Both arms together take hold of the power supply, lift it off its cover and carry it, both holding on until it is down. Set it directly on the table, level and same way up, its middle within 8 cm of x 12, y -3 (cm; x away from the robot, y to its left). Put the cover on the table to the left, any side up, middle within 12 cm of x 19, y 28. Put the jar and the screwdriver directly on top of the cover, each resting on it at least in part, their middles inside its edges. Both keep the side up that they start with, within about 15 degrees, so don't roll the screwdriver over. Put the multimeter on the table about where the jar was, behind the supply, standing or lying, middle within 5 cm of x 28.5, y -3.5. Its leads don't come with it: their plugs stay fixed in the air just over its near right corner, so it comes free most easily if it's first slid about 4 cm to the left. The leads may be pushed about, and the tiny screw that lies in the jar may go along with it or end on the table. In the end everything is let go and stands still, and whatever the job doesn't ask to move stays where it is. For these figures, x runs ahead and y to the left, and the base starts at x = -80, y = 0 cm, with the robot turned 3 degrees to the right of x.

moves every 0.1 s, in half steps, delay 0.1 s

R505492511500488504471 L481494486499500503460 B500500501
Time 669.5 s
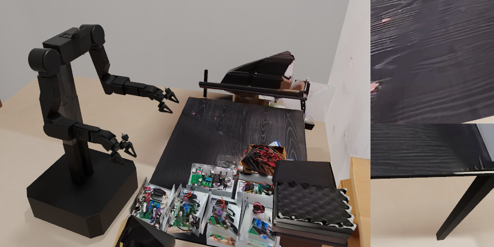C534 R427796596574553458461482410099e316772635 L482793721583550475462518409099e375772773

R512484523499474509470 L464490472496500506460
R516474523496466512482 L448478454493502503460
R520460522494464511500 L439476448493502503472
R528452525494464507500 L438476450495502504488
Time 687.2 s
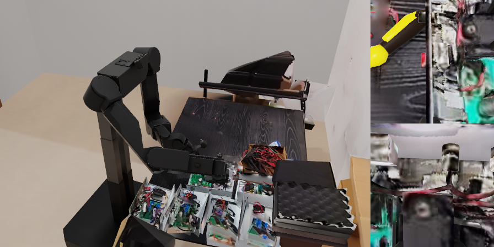C534 R533795557503592540598504483028e466728519 L516788577562575479480489403005e464773653

R503438518505502491490 L490440513496502495496e524496510
R510446509504500490490e491482478 L497450503493502494496e524496505
R518460501504502490490e499478481 L504466494495502493496
R517468493500500494490 L503476492494500496496
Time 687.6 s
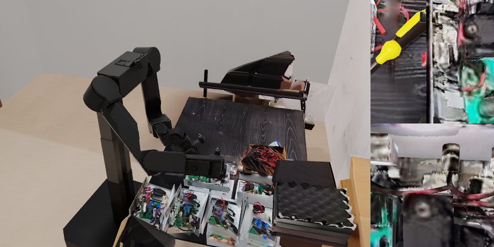C534 R531791560504591541598504482028e464730518 L515784580562576479479490403004e466773655

R517468493501500493490 L502476490494500496496
R519468494503500492490 L504474490494500496496
R518468492501500493490 L502476490494500496496
R517470493501500493490 L502478490494500496496
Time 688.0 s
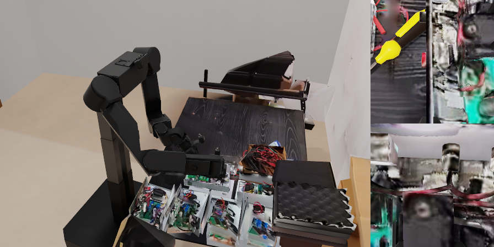C534 R531791560504591541598504483028e464729518 L515784580562575479479490403004e466773655

R514480496 L500486494
R507490497 L497492497
R506494498 L497496497
R506494498 L497498497
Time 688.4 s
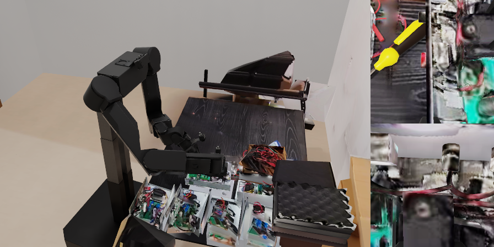C534 R532788559505591541599502483028e464727517 L516781579564574478479488403004e467773655

R506496498 L497498497
R506496498 L497498497
R506496498 L497498497
R506496498 L497498497
R506496498 L497498497
R506496498 L497498497
R506496498 L497498497
R506496498 L497498497
R503496523 L494500522
R499498548 L490500548
R495502576 L487504573
R488514585 L479512585
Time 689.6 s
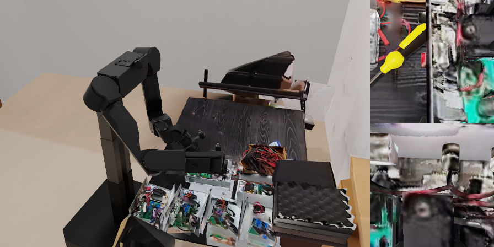C534 R532786565507591541598500482028e464729518 L516780585565572477479488403004e466773660

R487516588 L480514587500498504496
R490512584e511522530 L482510586
R491510582501498502490e511520532 L482510581e463502576
R489512583 L481510584e456498577
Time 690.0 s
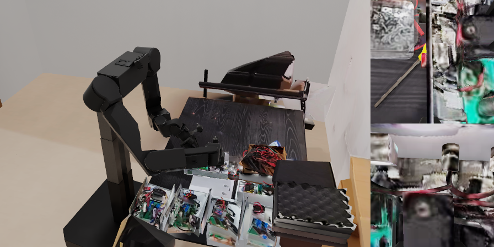C534 R531787580507591541599500483028e465734523 L514781600566572477479488403004e463774675

R488512585 L479512585500498506496
R486514584 L479512585
R489512583 L480510582
R488510585 L481510584
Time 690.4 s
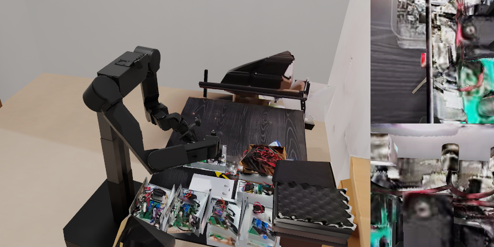C534 R529788594506591541599501484028e467737530 L512781614565572478480487403004e458772689

R488512585 L479510585502498504496
R488510585501498502490 L479510585e467470586
R489508587 L481510584
R489508587 L482510586
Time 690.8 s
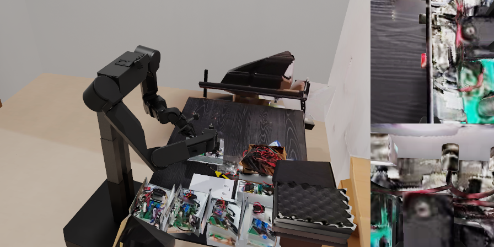C534 R528789607505591541599501484028e469740537 L511782627566572478481487403004e455768702

R489508587 L482510586
R487508588 L480508587
R487508588 L480510587
R487510588 L479510585
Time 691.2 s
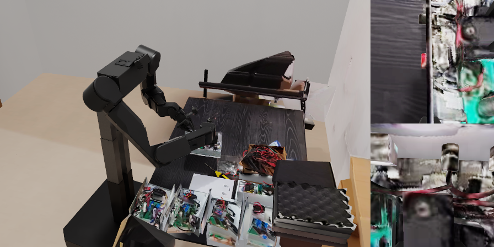C534 R526789623506591541599501485028e472743548 L509783643566572477482486403004e450758719

R488520585503498501490 L481520584504498505496e455438573
R487528583e515502557 L480530582504498505496e452438566
R485550567e513500551 L481552569505498507496
R489562552 L485564552507500506496
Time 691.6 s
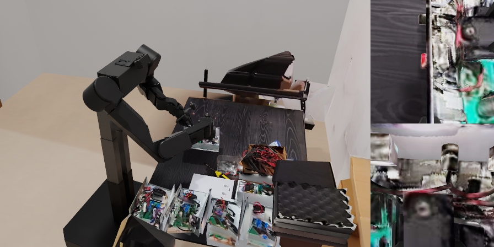C534 R524793637506590543599500486028e474744556 L507786657566572478483486402005e443749730

R495550528 L492552532506500504496
R490550517 L487554521505502507496
R490552513 L486556514503502507496
R489556511 L486560514504500509496
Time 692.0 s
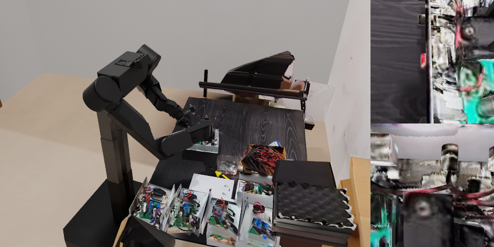C534 R525799640506590543599500486027e475744560 L507792660567571479482487402004e440746733

R489550511 L484554513503498507496
R489534509e506496515 L485540511503498507496
R490530508e507494512 L485534511503500507496
R493528505 L486532508502500506496
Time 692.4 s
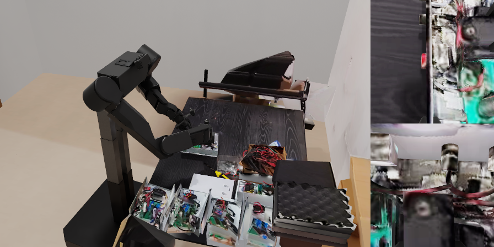C534 R524805641506590543599501485027e476744562 L507798660566572479483488402004e439747732

R496528502 L490532506
R496520506e508492510 L490526508e488502498
R496518506 L490526508
R500520504 L492526508
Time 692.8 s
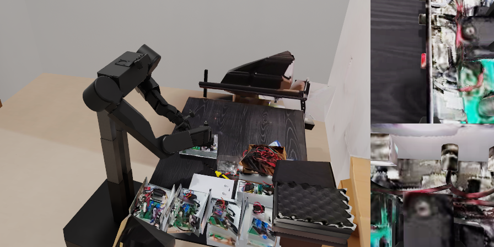C534 R524808641505590543599501486027e477743562 L506801660566572479483488402004e438748731

R498518505e509490511 L492522508e494498500
R499518507 L493524509
R500514504 L494520507
R499514503 L493518509
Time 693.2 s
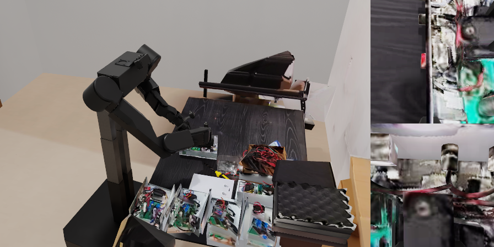C534 R524810641505590543599501486027e478741562 L506803660566572480483488402004e437748731

R498510505 L492516508
R498510505 L495514509
R498508505 L493514509
R498508505 L495514509
R500508504 L495514509
R498510505 L495514509
R498510505 L495514509
R498510505 L493516509
R498510505 L493514509
R498508505 L493514509
R498508505 L492514508
R498508505 L495514509
R498508505497500499523 L495514509502500504524
R500510504497500499523 L495514509502500504524
R494508507498498501521 L493514509502500504519
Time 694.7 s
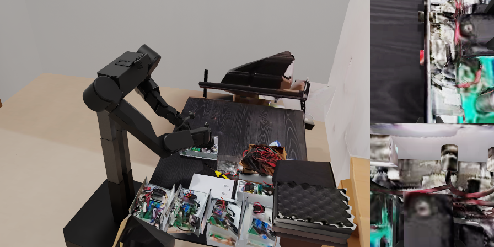C534 R527809640508590543599499483045e478741563 L506804660565573478482487402024e437748731

R480518508498496505505 L500508511
R477522507498498505500 L502508510
R479522502 L504506509
R482516503 L503504507
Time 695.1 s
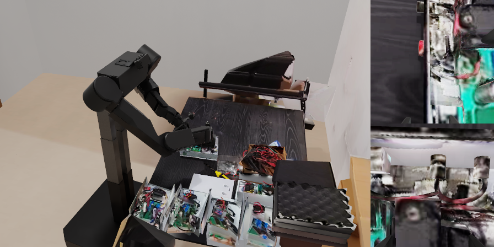C534 R526809641507590543599500484049e479740563 L505805660564574479482487402027e436748731

R489474485 L480476510
R493436468 L457448516
R491406458507502497500 L450424495496514495508
R492400445508506492500 L468412466491526489508
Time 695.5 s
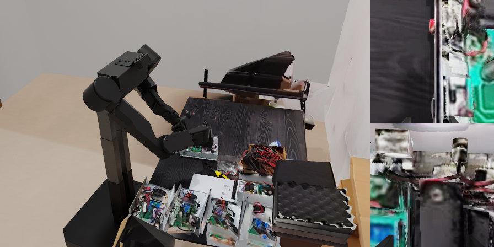C534 R522805638504592540599502484049e477742558 L498802663562576480483488402028e434745733

R489412442510510492500 L504432442489532485505
R483424449511510491500 L519458427488536488500
R472442449511514491500 L531476424490536487500
R462456446512516493500 L542480428491536484500
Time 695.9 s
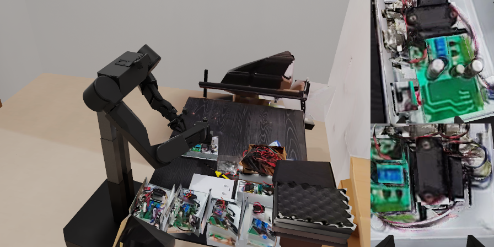C534 R521790625513590542597498474049e469744542 L499791650561568459459483411034e440742737

R455464443512516493500 L536492435495536487500
R460462441512518493500 L533498439495534489500
R462458440511518491500 L535496438495534487500e560514484
R460460441511518491500 L534496436495534487500
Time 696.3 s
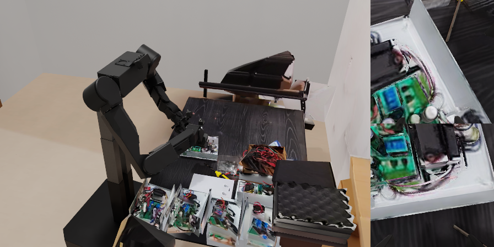C534 R515786615521587545593497463049e458747531 L503790638554561443438483423034e451744735

R460462441511518491500 L536498440495532489500
R461464438510520492500 L537498437495534489500
R463462437509520490500 L539498438495534487500
R463460437509518490500 L538498441495532487500
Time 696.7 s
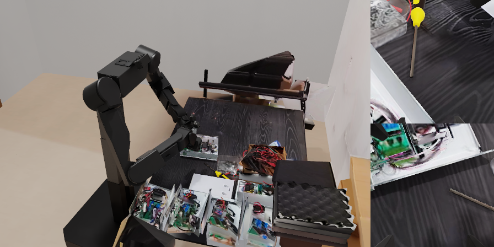C534 R508781603531583546586496449049e443749521 L508788624542554427420484442034e463747731

R461460438510518492500 L538500441495532489500
R463460437510520492500e415498462 L537500439495534489500
R461462438510520492500e412496465 L538500436495532487500
R462462440510520492500 L537500433494532490500
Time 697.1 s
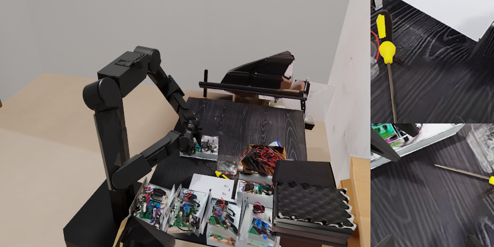C534 R502775591542579546577496437049e429749513 L514787612526548416407489465034e476748724

R462462436507518491500 L532500430494532490500
R462460436509518490500 L539500432494532490500
R460464436507520491500 L539500432494532490500
R458464440508520492500 L541502431495530487500
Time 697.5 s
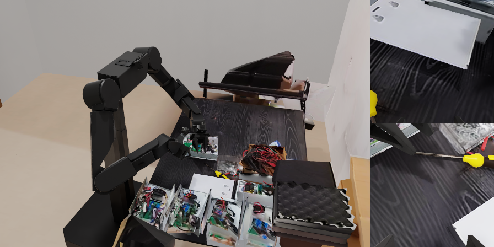C534 R496770576554573542565495424049e411745505 L519786597504540408400494492034e491749712

R459462443508518492500 L534504442497526488500
R460462441508518494500 L529504451499524492500
R461462438508518494500 L519506473500512494500
R463464442508518492500 L514506488
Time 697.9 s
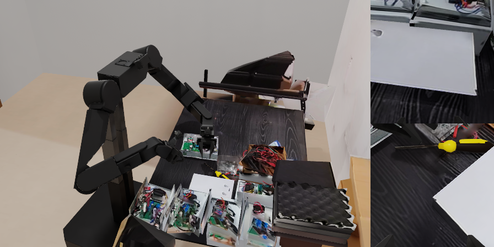C534 R490764564563568538553497415049e397738501 L524785588493537407400500508034e501748702

R472474464504510494500e448470489 L499506498
R474478474503508497500 L497506499
R479474476507510495500 L496504500
R476476473505508496500 L497502497
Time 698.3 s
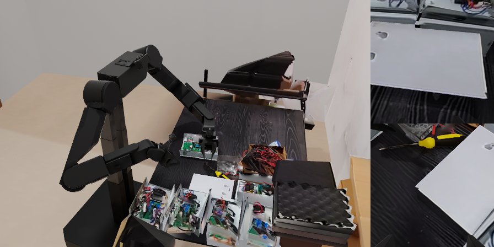C534 R486761557568565534546498411049e388733499 L525786587493537407400500508034e502748701

R478480474502506499500 L497502497
R486484488
R489482494501502497500
R489484494503502497500
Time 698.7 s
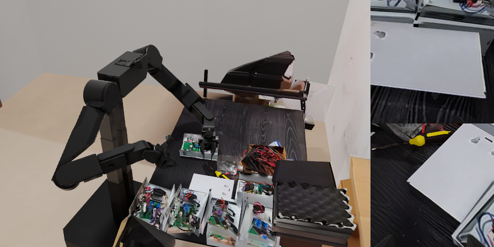C534 R484759552570564531541499409049e383728497 L524786587493537408400500508034e502748701

R485486491504502498500
R486486488502502499500
R487484490501504497500
R488484492
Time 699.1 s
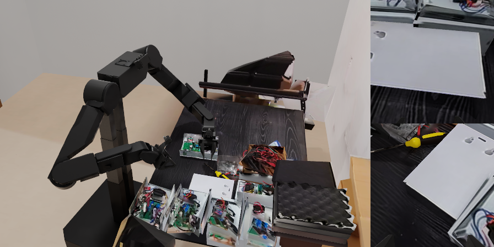C534 R483758550572563530539500408049e381726496 L524786587493537408400500508034e502748700

R488486498
R494488500
R495490504e494500502
R496490506
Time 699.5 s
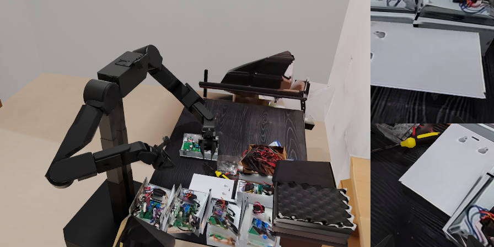C534 R482757548572563529538499407049e379724496 L524786587492537408400500508034e502748700

R496490506
R497492508
R497492508
R497496503
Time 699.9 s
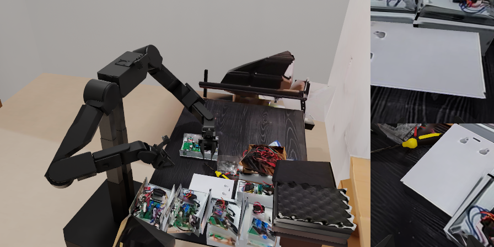C534 R481757548572562530538500408049e379724496 L524786587492537408400500508034e502748700

hold
hold
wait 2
L485514495506506500500
L471530488512510497500
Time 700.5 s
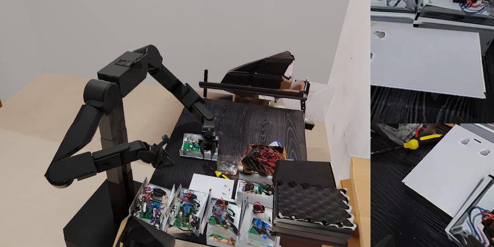C534 R481756549572562530538500408049e379724496 L524786587492538408400500509034e502748700

L459540480516512498500
L460538476514512498500
L462536477514514496500
L464540481516514498500
